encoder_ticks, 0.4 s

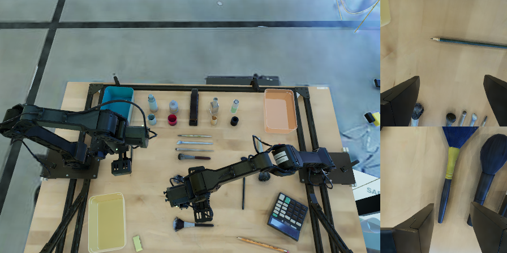R joints 18 139 121 -72 2 8, -129 -9 49, 3 -1 -100, 99 15 3, 33. L joints -1 74 63 -78 0 169, -6 255 167, 0 0 -100, 99 17 0, 60. Camera -297 22 1046, 41 1 -91, 2 -100 0
2249,3634,3420,1233,2066,2136,33,2042,2889,2763,1155,2044,3972,60

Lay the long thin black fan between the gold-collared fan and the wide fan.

2268,3508,3229,1272,2121,1890,34,2042,2889,2763,1155,2044,3972,60
